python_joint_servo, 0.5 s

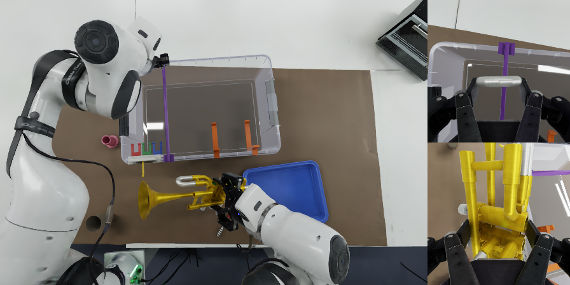R joints 14 -23 24 -137 46 142 -79, 391 -5 284, 20 57 -79, 98 -8 19, 77. L joints -20 34 -1 -60 9 117 -29, 793 202 271, 38 3 -92, 16 -99 4, 59. Camera 460 4 891, 13 -1 -99, 1 -100 1
right.servo_j([0.240, -0.408, 0.422, -2.385, 0.807, 2.472, -1.372])
right.gripper.move(0.077)
left.servo_j([-0.355, 0.596, -0.016, -1.054, 0.152, 2.041, -0.513])
left.gripper.move(0.059)

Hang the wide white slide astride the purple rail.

right.servo_j([0.237, -0.392, 0.424, -2.372, 0.800, 2.470, -1.365])
right.gripper.move(0.036)
left.servo_j([-0.369, 0.649, -0.021, -1.060, 0.190, 2.122, -0.486])
left.gripper.move(0.019)
